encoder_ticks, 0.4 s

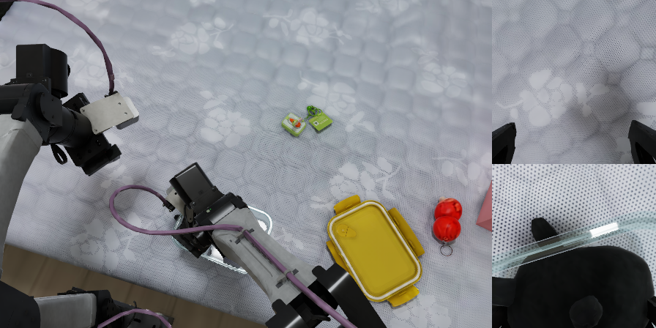R joints 54 112 70 -30 -5 -12, 234 117 35, 12 31 -94, 92 -38 -1, 73. L joints 20 85 73 -62 6 59, 304 320 178, 31 -1 -95, -62 -76 -19, 78. Camera 81 -24 806, 37 11 -92, 28 -96 0
2666,3319,2849,1706,1992,1906,73,2276,3010,2879,1345,2120,2723,78

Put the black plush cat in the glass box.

2664,3319,2851,1701,1998,1910,88,2276,3010,2879,1345,2120,2723,79
